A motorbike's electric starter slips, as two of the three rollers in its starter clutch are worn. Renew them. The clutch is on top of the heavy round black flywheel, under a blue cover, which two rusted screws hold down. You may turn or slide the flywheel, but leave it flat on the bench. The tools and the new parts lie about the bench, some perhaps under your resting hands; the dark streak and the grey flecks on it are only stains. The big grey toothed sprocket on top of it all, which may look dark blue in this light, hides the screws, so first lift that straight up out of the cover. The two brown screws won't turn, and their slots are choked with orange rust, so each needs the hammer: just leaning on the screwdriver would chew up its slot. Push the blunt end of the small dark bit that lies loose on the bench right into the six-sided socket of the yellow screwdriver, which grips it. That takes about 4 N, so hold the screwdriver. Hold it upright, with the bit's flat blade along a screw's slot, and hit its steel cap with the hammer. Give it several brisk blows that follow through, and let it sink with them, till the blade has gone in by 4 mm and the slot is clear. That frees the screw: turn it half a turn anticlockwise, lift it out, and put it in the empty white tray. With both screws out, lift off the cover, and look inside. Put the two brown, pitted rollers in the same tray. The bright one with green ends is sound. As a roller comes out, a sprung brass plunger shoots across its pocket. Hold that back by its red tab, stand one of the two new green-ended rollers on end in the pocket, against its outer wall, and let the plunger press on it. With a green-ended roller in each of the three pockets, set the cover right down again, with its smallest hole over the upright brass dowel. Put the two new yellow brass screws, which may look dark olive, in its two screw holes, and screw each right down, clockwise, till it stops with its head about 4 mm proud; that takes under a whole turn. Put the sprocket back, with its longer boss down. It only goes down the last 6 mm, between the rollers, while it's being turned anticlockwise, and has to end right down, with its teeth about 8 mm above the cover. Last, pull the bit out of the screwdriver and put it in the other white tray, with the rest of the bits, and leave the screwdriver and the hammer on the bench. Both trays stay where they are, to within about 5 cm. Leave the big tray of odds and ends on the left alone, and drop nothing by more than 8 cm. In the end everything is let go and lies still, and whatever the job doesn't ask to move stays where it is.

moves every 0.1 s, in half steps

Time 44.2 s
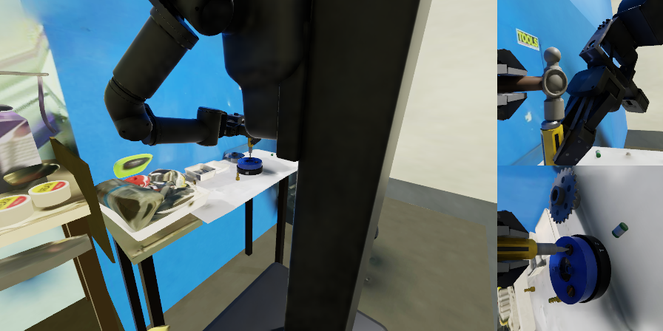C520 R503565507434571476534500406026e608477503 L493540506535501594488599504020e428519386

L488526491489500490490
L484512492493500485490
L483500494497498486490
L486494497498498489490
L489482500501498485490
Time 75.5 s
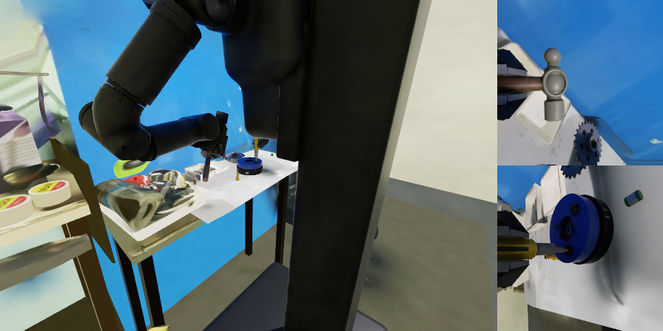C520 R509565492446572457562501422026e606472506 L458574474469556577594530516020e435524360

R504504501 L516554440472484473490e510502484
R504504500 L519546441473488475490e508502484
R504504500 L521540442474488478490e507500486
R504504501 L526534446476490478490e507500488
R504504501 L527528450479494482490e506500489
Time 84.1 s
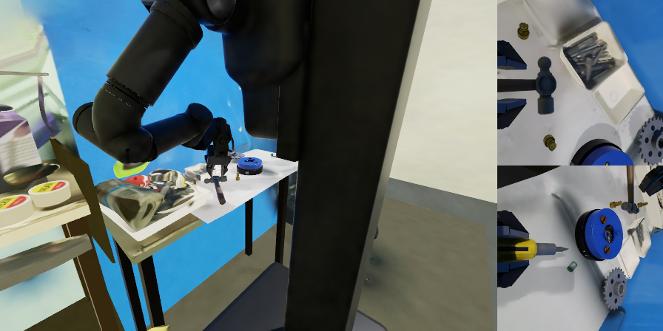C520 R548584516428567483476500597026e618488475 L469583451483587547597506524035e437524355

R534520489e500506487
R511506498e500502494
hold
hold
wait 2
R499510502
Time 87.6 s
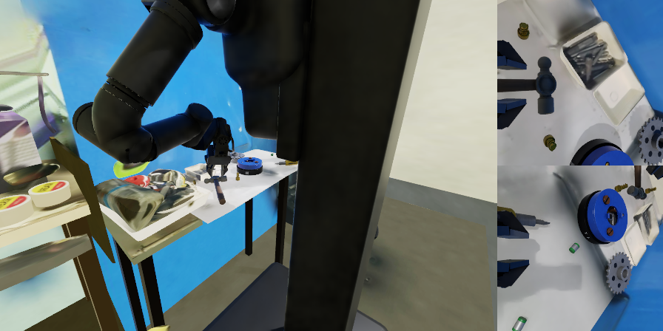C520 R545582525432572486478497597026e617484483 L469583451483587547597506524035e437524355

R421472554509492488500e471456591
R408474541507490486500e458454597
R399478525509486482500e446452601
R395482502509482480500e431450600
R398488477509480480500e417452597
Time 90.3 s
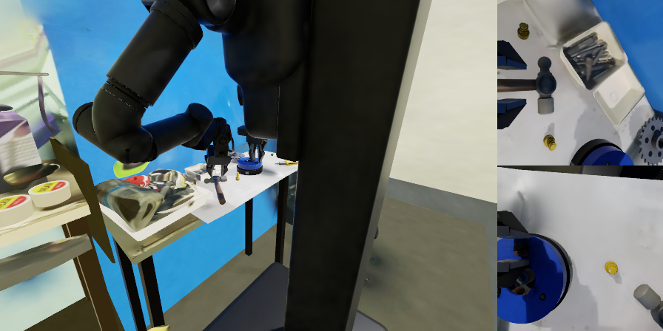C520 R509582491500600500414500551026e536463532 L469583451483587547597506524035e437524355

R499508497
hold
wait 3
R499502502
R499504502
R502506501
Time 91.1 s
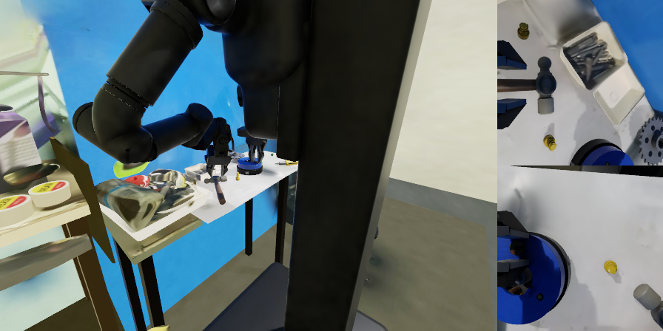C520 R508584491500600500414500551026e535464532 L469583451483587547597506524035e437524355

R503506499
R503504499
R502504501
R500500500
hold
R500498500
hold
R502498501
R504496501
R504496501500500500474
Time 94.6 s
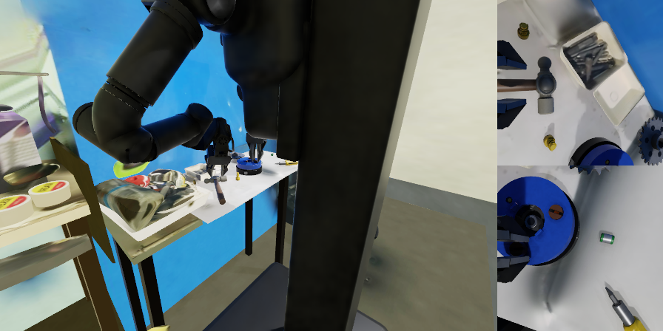C520 R508582491500600500593500463018e495443507 L469583451483587547597506524035e437524355

R504500501
R504500501
R504500500
R504500500
R504500500
R504500500
R504500500
R504500500
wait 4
R502470501
R502440501
R497424501e550424516
R490424503e564424523
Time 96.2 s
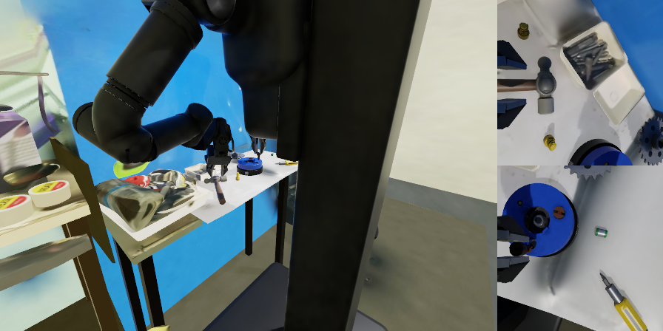C520 R511571491503600500593497462018e499434508 L469583451483587547597506524035e437524355

R481454499500502506490
R482484502500500506490
R487498501
R489498502
R489498502
R489498502
R489500502
R489500502
R490500503
R491500501
R491500501
R491500501
R493500502
R493500502
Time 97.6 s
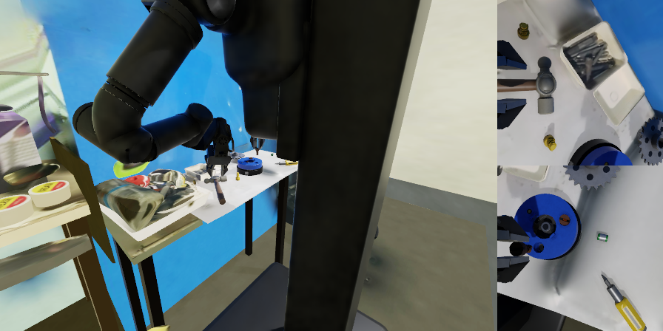C520 R510567491501600500593499462018e504429509 L469583451483587547597506524035e437524355

R493498502
R493498502
R496500500
R496500500
R496500500
R496500500
R496500500
R496500500
R496500500
R494502500501502503490e500502500
R482506502501508503490e500506504
R471512504500516504490e501514509
R453518506503526510490e501520513
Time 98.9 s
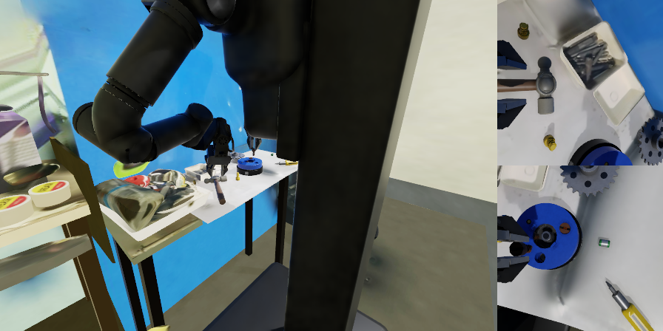C520 R506568492498600501590502457018e504430510 L469583451483587547597506524035e437524355

R442522506502534511490e503528516
R433524507502538511490e504532518
R426524511501546513490e505538521
R421526512501552513490e506542524
R422526514500558513490e508546524
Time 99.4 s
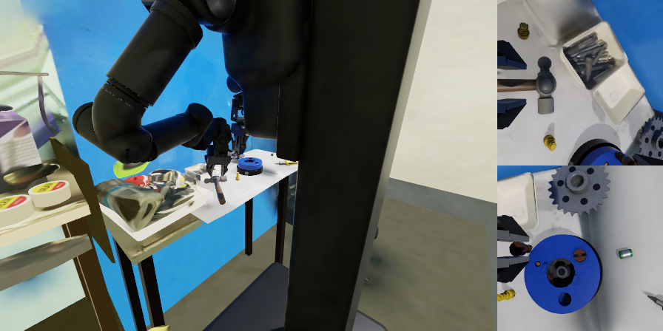C520 R487574495488599507561513422018e505440516 L469583451483587547597506524035e437524355

R426524515498562510490e511548523
R431522519497566508490e513550522
R437520520495568507490e514550520
R446518521494568504490e516550521
R454516520491566501490e517548519
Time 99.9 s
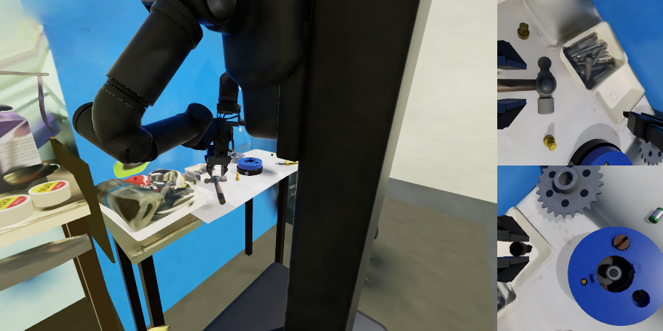C520 R471579500489599511504511401018e509452521 L469583451483587547597506524035e437524355

R461516518490566498490e518546515
R470514519489562496490e519544513
R475512516487558495490e517540513
R479508516489552496490e517536511
R485506512489544494490e516530508
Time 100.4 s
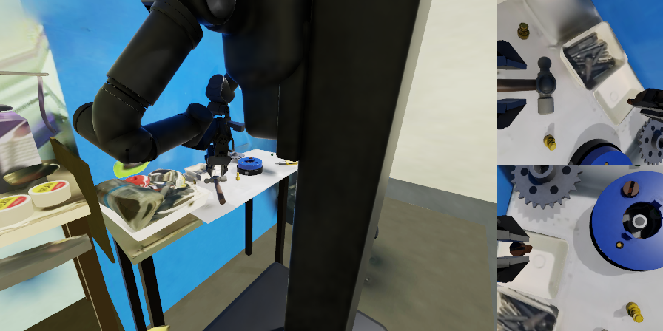C520 R464582504498600504453503412018e513461524 L469583451483587547597506524035e437524355

R490506509489536496490e512524507
R493504508492526497490e509518503
R498502506496514499490e506510502
Re502504501
hold
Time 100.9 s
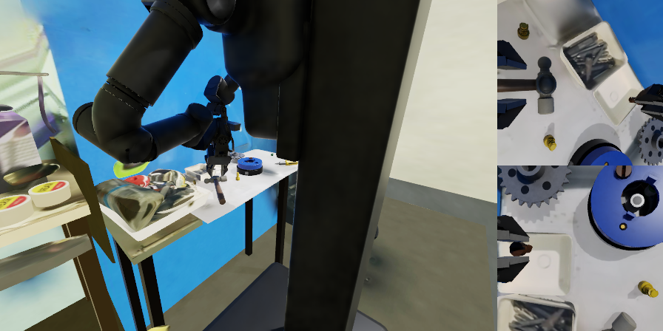C520 R463582506500600500440500420018e515465525 L469583451483587547597506524035e437524355

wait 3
R500510500
R500520500
R501524498
R501522496
R503518499
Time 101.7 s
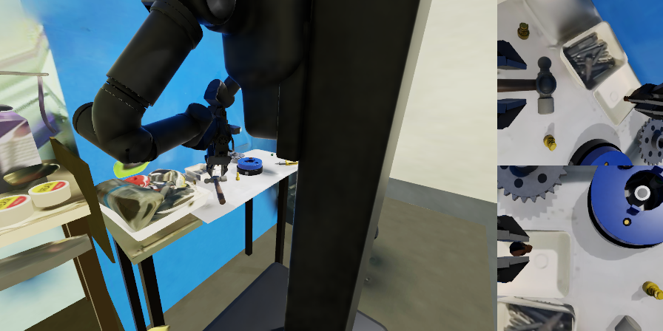C520 R463586506499600500439499421018e514467524 L469583451483587547597506524035e437524355

R503512499501500498514
R503504499501500498508
R501502498501498498506
hold
hold
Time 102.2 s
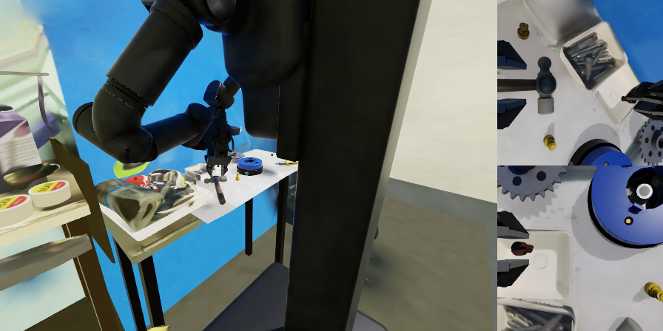C520 R463587506500600500439500421025e513468524 L469583451483587547597506524035e437524355

hold
R503472499
R503440499
R497452503
R495482502
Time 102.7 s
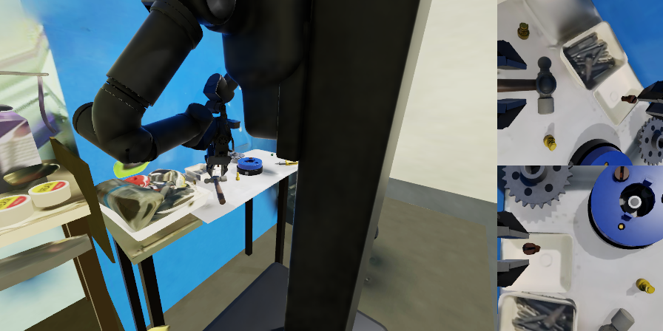C520 R463580505500600500440500420025e515463525 L469583451483587547597506524035e437524355

hold
hold
R499498497499504502500e504498501
R498496489494512504500e509496505
R495494479489522507500e514494507
R493492474484532509500e520492509
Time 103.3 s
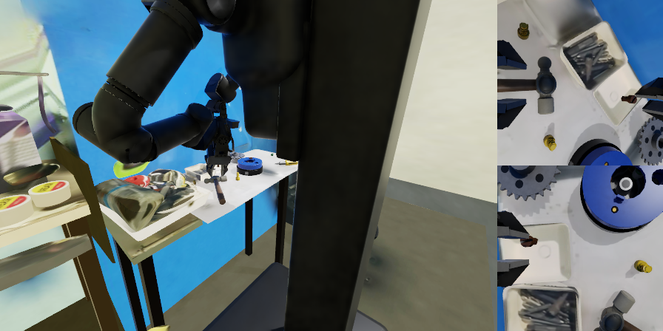C520 R462579502496600494430493429025e518462526 L469583451483587547597506524035e437524355

R493490474481540510500e524490511
R495488479481548510500e529488513
R501486485482556508500e533486514
R510488497485560507500e538486514
R523492508489564502500e540486513
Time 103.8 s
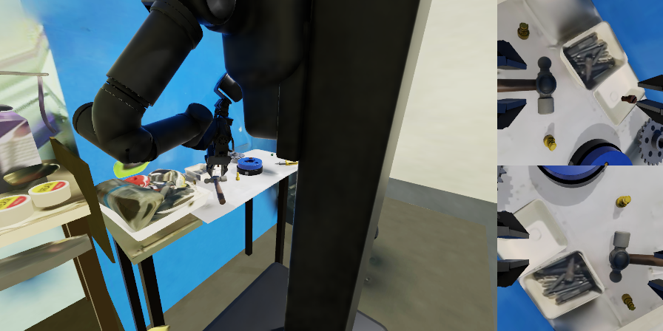C520 R461576498483597484408478467025e525460529 L469583451483587547597506524035e437524355

R541496517492564497500e542486513
R558500523496562494500e543486511
R574504525500560489500e541488509
R592506523504556484500e540490508
R602506518505548481500e538492507
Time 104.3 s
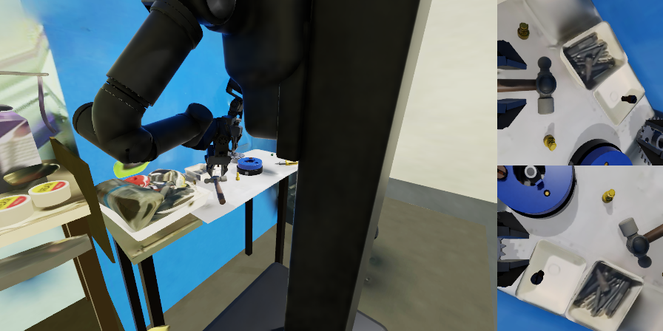C520 R479577504484598493405486528025e536456532 L469583451483587547597506524035e437524355

R604504513504540478500e535492504
R598500506506532479500e530494505
R586498504507524481500e525496503
R566496499503516486500e518496502
R539496499501510492500e513496500
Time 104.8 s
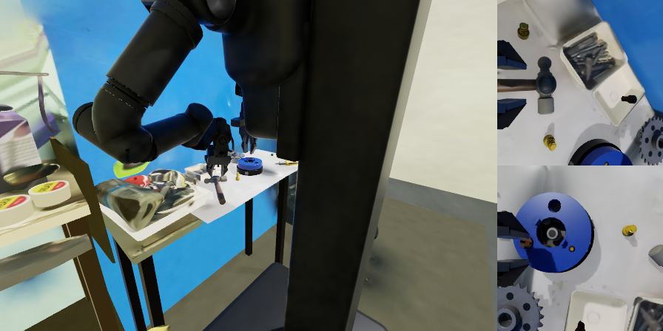C520 R501577506499600499413499550025e542455533 L469583451483587547597506524035e437524355

R516498502e504500500
hold
hold
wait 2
R500514500e492510499
R501542496e481530499
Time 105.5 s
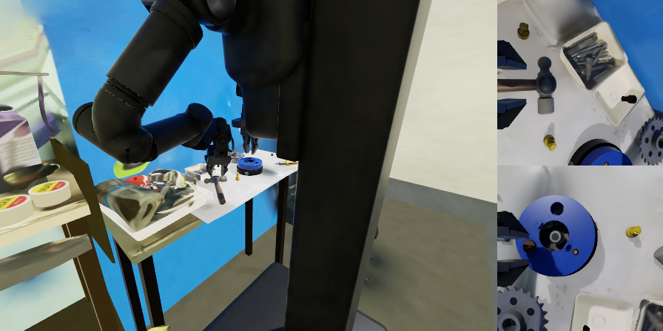C520 R502577506499600500414500551025e543455533 L469583451483587547597506524035e437524355

R505550493e477536498
R505528493e487522500
R499508497
R496500500
hold
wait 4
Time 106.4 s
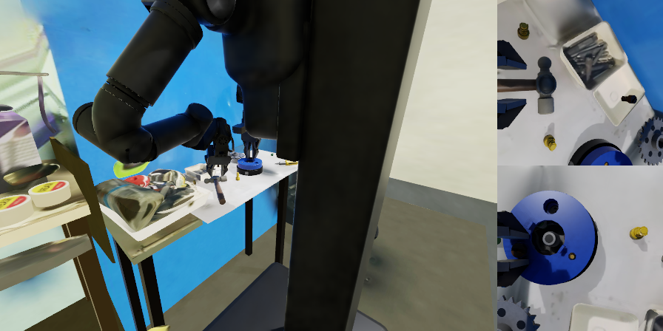C520 R503584505500600500414500551025e540460533 L469583451483587547597506524035e437524355

R498500499500498500475
R498500499500500500475
R500500500500500500483
R500500500500500500483
R500500500500500500483
R500500500500452500490
R500498500500406500490
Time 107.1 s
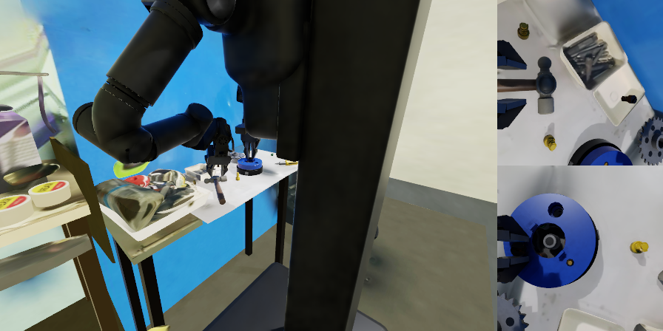C520 R502584505500600499404500528018e536457532 L469583451483587547597506524035e437524355

R502496501502390501490
R508496503503392499490
R508498503501392498490
R508498503501390498490
R508496503501392496490
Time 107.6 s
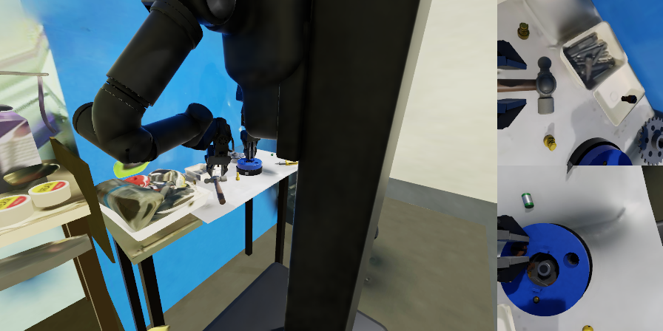C520 R501583505499600500426499433018e516445524 L469583451483587547597506524035e437524355

R508496503501392496490
R506498502501392498490
R506498502501392498490e465494472
R506498502501392498490e479496482
R506498502501394498490
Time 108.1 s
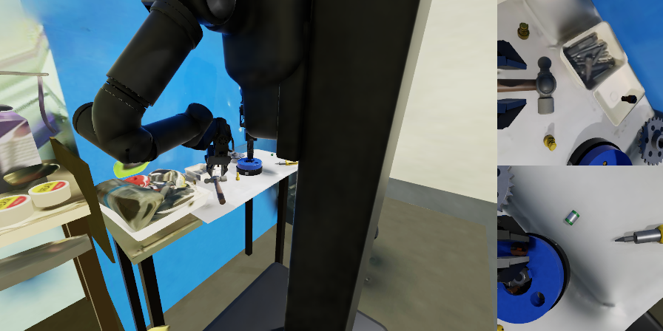C520 R502583505499600499510500400018e503442515 L469583451483587547597506524035e437524355

R506498502501394498490
R506498502501394498490e474498473
R506498502501392498490e486498486
R506498500500394500490
R506498500501440498490
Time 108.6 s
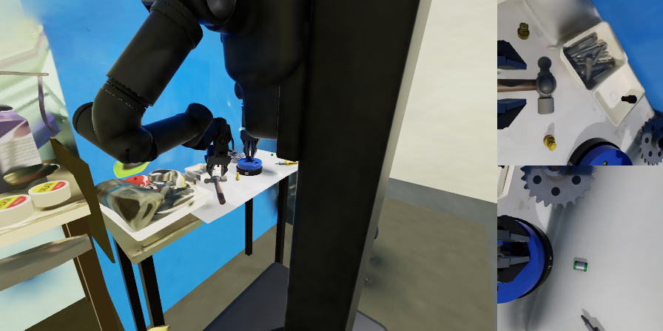C520 R502582505499600499591500460018e496441508 L469583451483587547597506524035e437524355

R508498501501488498490e505500504
R506500500e509500510
R506500500
R506500500
R506500500
R506500500
R506500500
R506500500
R504500500
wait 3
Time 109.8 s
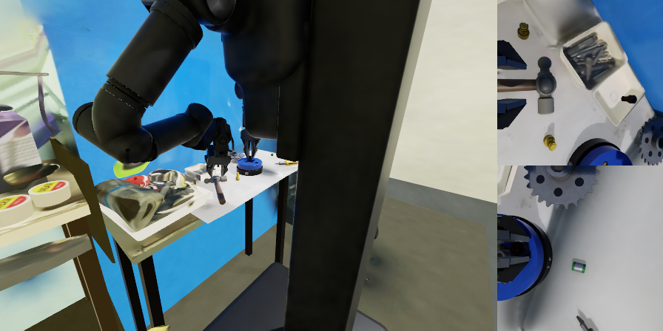C520 R502582505500600500593500462018e497440508 L469583451483587547597506524035e437524355

R502470501
R502440501
R495426502e547424506
R490424503e559426513
R484454498
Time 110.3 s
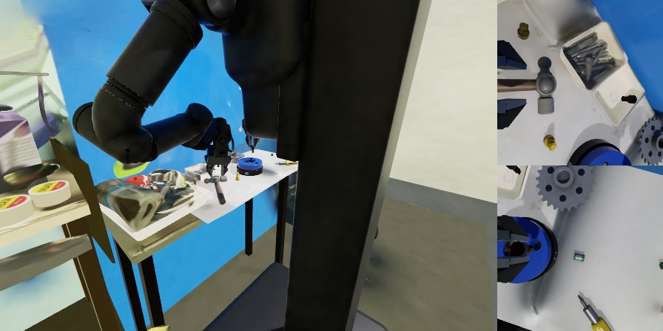C520 R505569505502600500592498462018e504428509 L469583451483587547597506524035e437524355

R483484500
R487498500
R489498500
R489498500
R490500498
R490500498
R490500498
R490500498
R490500498
R490500498
R492500499
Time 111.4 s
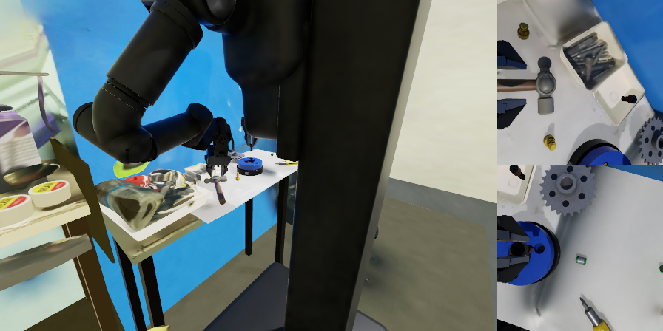C520 R503567505501600500592499462018e505426509 L469583451483587547597506524035e437524355

R496500500
hold
R496500500e498500499
R485504501500506504490e497504501
R470510500502514507490e496512505
R458514499503520510490e497518508
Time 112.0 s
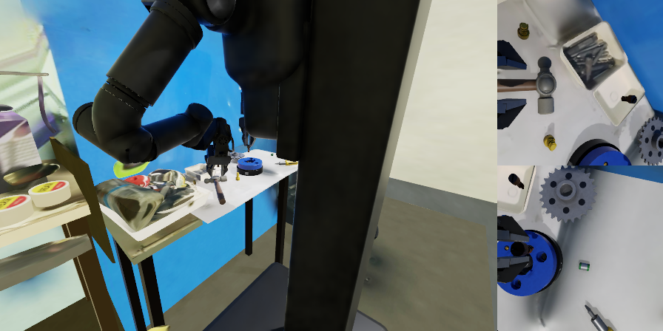C520 R500568505498600500590502457018e505427509 L469583451483587547597506524035e437524355

R443518498501524513490e498522512
R435520497501530515490e497528514
R430522498500536517490e497532514
R426522498500542517490e498536516
R426522498499546515490e498540516
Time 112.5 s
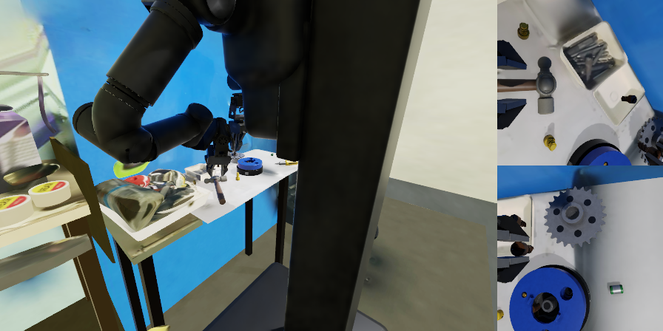C520 R482573505484599506568515428018e504435513 L469583451483587547597506524035e437524355

R426522498499550515490e498542516
R430520500499554515490e500544517
R437520498496558511490e503544516
R444518496495560509490e503546516
R451516495493560506490e505546515
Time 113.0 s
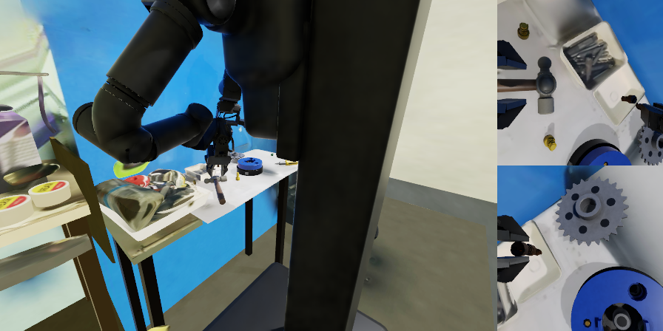C520 R466578505480597514521518404018e504446517 L469583451483587547597506524035e437524355

R460516492491558501490e506546513
R467516490490558498490e506544513
R473514488488558498490e507542511
R482514485485554494490e509540510
R492514482484550492490e509538510
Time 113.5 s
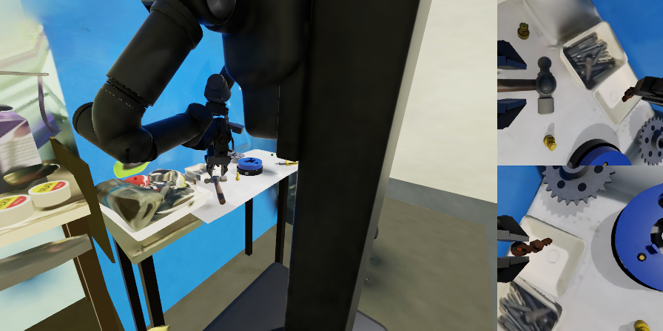C520 R459581502490599511470508405018e505456519 L469583451483587547597506524035e437524355

R494510483484546490490e510536508
R489504483486540493490e509530505
R489502483488532493490e507524505
R492502486489526494490e505520504
R495500490491520497490e505514504
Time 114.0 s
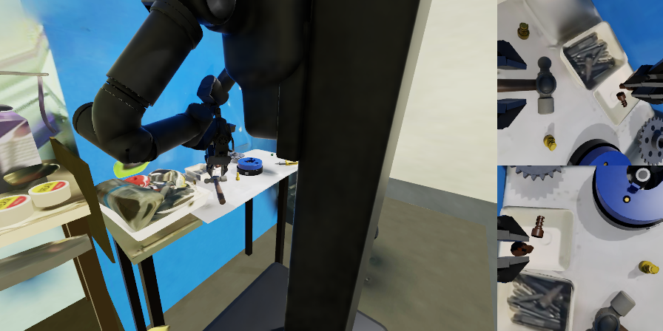C520 R457582498499600501442500419018e507463520 L469583451483587547597506524035e437524355

R497500497494510498490e506508502
Re502504501
hold
hold
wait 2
R502508501
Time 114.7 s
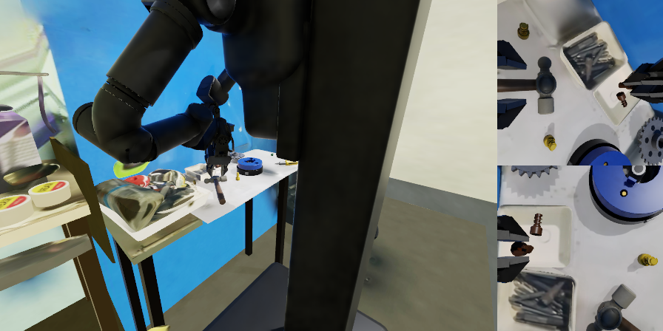C520 R457582498500600499440500420018e507464521 L469583451483587547597506524035e437524355

R502514501
R500518500
R500518500
R501516498
R500514500
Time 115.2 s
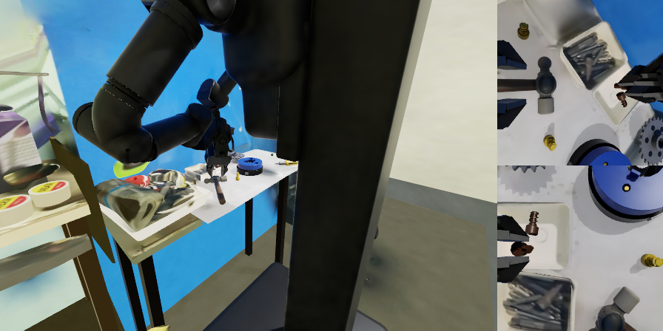C520 R457586498500600499439499420018e507467520 L469583451483587547597506524035e437524355

R500512500e508520503
R502508501502500501514e509516503
R501502496500502500508
R499500497500500500506
hold
